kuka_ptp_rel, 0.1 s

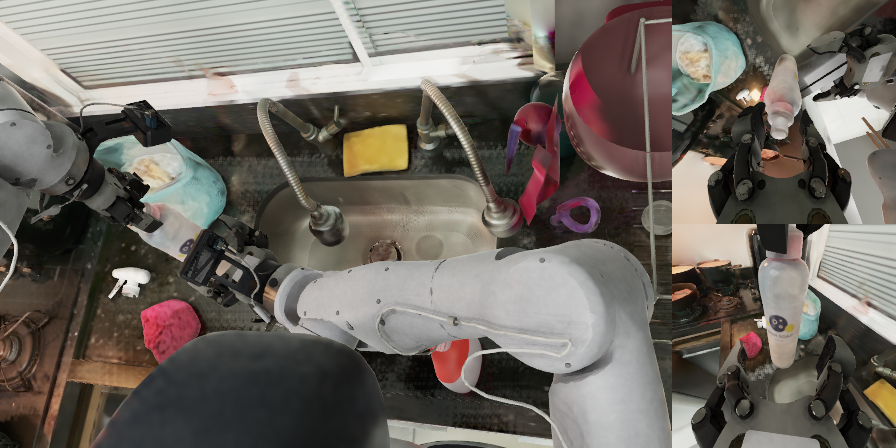R joints -149 98 150 -97 36 20 -27, 360 306 251, 37 92 -12, 93 -37 0, 99. L joints 93 66 -92 -86 -62 -39 -80, 384 358 348, 0 1 -100, -62 -78 -1, 43. Camera 146 -180 978, 31 35 -88, 12 -94 -33

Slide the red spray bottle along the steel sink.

R: PTP_REL {A1 1.05, A2 -3.14, A3 0.74, A4 -3.09, A5 -0.87, A6 0.29, A7 0.90}
R: GRIP(100.2)
L: PTP_REL {A1 0.72, A2 -0.12, A3 1.48, A4 0.65, A5 0.51, A6 -1.45, A7 1.08}
L: GRIP(20.4)
